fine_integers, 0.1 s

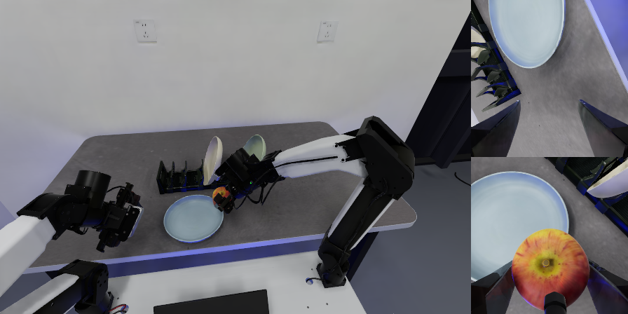R 243 -31 88, 39 47 -79, 77 -63 1, 65. L 173 224 121, 54 -29 -79, -66 43 -61, 60. Camera -283 5 627, 81 -11 -58, -14 -99 0
24319,-3081,8817,-24707,-11725,-8565,6491,17318,22396,12095,-12977,23450,-7735,6023

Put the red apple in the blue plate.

24359,-103,9069,-24344,-11941,-8715,4780,17311,22396,12095,-12979,23466,-7717,6148
